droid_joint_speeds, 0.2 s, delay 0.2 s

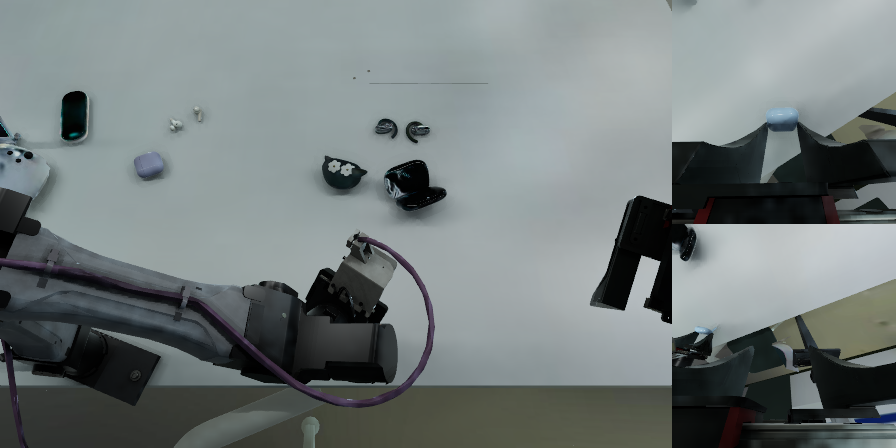R joints 38 89 102 -87 13 37, 233 -241 251, 35 -1 -94, -3 -100 0, 87. L joints -75 103 66 -31 -34 -54, 165 56 51, 63 -15 -76, -26 -97 -2, 45. Camera 4 2 706, 42 16 -89, 35 -94 -1

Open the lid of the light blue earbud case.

[0.37, 0.31, 0.16, 0.00, 0.09, 0.45, 0.00, -0.17, 0.08, -0.21, 0.47, -0.47, 0.03, 0.68]
